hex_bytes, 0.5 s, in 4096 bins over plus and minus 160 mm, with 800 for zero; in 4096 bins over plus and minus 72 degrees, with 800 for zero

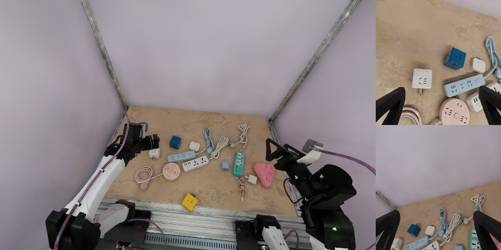R 339 448 287, -10 12 99, 90 43 4, 88. L -175 653 428, 23 71 67, 96 -29 -2, 88. Camera 871, 2 77 64, 100 -3 0

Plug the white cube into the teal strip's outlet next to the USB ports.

8008008008008008000005B972CC088CA61A8AE000
